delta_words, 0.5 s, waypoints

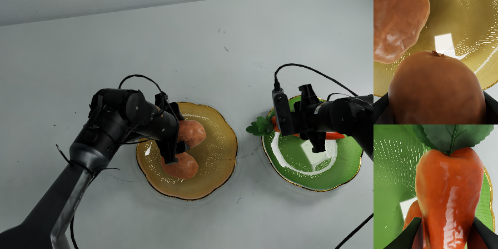R 259 666 265, -7 95 31, -20 -32 93, 33. L -12 631 220, 43 90 12, -17 -5 98, 55. Camera 750, 0 93 36, 100 0 0

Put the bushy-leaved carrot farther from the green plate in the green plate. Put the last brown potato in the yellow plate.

R right 57 down 45 near 60 tipnear 7 cw 6 tipright 1 close 33 L right 50 down 78 away 19 tipaway 1 cw 7 tipleft 1 close 40
